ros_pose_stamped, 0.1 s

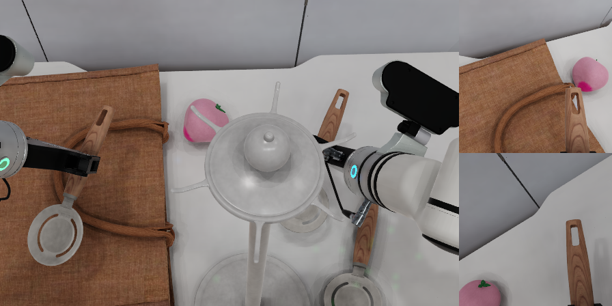R 477 -77 86, 57 16 -81, -33 -85 -40, 21. L 464 225 136, 36 -33 -87, -43 -89 16, 23. Camera 112 71 774, 48 -3 -88, -7 -100 0
right_pose: {position: {x: 0.4773, y: -0.0771, z: 0.0856}, orientation: {x: -0.924, y: 0.226, z: -0.271, w: 0.151}}
right_gripper: {position: 0.0206}
left_pose: {position: {x: 0.4641, y: 0.2250, z: 0.1359}, orientation: {x: 0.947, y: -0.196, z: 0.219, w: 0.129}}
left_gripper: {position: 0.0231}

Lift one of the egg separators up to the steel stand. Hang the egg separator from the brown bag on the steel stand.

right_pose: {position: {x: 0.4729, y: -0.0783, z: 0.0922}, orientation: {x: -0.919, y: 0.163, z: -0.307, w: 0.186}}
right_gripper: {position: 0.0000}
left_pose: {position: {x: 0.4493, y: 0.2193, z: 0.1538}, orientation: {x: 0.921, y: -0.219, z: 0.269, w: 0.177}}
left_gripper: {position: 0.0000}
